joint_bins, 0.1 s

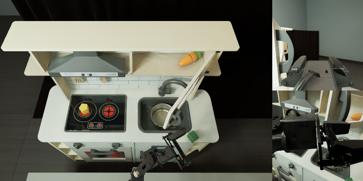R joints -3 -51 36 -93 60 78, 143 -148 294, 42 -89 17, -91 -43 0, 50. Camera 0 0 837, 51 -2 -86, -3 -100 0

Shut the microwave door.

117 132 127 127 119 132 255
